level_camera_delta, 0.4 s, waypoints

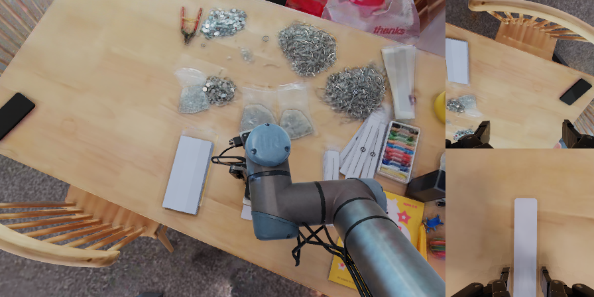R 60 796 164, -1 100 0, -97 -1 26, 41. L -421 398 118, 4 88 47, -100 2 5, 87. Camera 814, -3 95 31, 100 3 0

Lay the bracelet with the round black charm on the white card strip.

R500475500500500500501
